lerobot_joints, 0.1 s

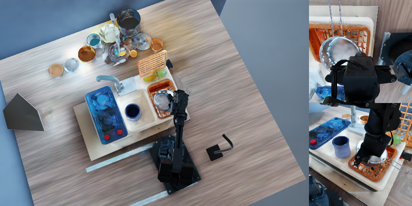R joints -32 -23 38 10 80 58, 162 -71 118, 4 20 -98, -100 3 -3, 3. Camera -27 76 1131, 23 -9 -97, -41 -91 -1
{"j1.pos": -32.0, "j2.pos": -23.1, "j3.pos": 38.1, "j4.pos": 10.1, "j5.pos": 79.8, "j6.pos": 57.7, "grip.pos": 6}

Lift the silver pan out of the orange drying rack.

{"j1.pos": -32.1, "j2.pos": -25.7, "j3.pos": 35.6, "j4.pos": 9.6, "j5.pos": 82.1, "j6.pos": 59.3, "grip.pos": 0}
